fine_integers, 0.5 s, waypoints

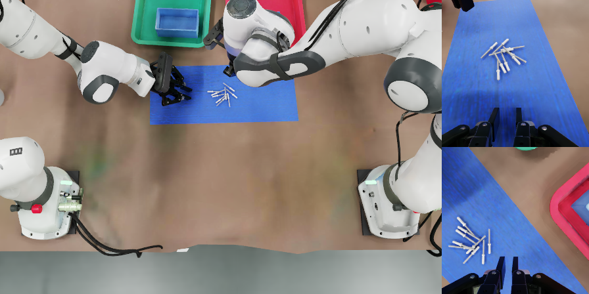R 368 -66 86, 0 -2 -100, 80 -60 1, 13. L 313 104 17, -7 -69 -72, -99 11 0, 24. Camera -158 -23 1257, 23 1 -97, 0 -100 -1
36841,-6629,8577,27947,13909,-113,1295,31339,10388,1722,16620,-18482,6754,2404

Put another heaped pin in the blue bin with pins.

30838,-5645,5077,28569,12974,9,1341,31319,10419,1520,16661,-18453,6719,2432
